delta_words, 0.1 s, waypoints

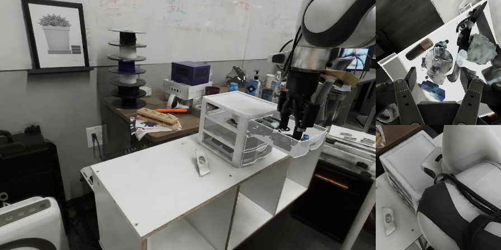R 290 248 555, 0 100 -5, -10 5 99, 68. Camera 393, 3 40 91, 100 -7 0

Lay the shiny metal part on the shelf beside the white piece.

R left 1 down 8 tipaway 0 close 1
